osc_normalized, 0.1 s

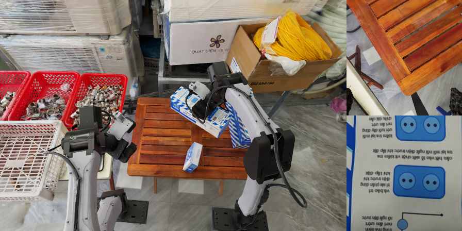R 390 -53 176, 18 33 -93, 82 -57 -4, 76. L 199 222 205, 41 -25 -87, -50 -86 1, 93. Camera -81 39 867, 53 2 -85, 8 -100 2

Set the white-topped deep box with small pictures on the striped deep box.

[0.032, -0.136, 0.070, 0.004, -0.006, -0.138, -0.26, 0.000, 0.000, 0.000, 0.000, 0.000, 0.000, -1.00]
